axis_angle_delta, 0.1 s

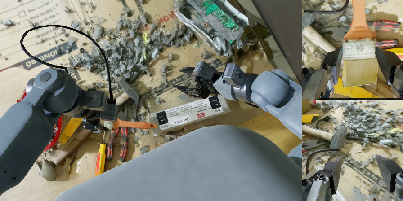R 368 -225 141, 59 50 -64, 66 -76 1, 51. L 346 16 112, -15 -25 -96, -86 52 0, 45. Camera 82 1 1189, 24 -11 -96, -43 -90 0

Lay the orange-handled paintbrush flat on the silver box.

right position: -4.0 5.0 0.6; rotation: 0.13 -0.01 0.99 8.1; gripper: 5.0
left position: 0.6 -2.9 0.6; rotation: -0.67 0.28 -0.68 1.5; gripper: 3.1
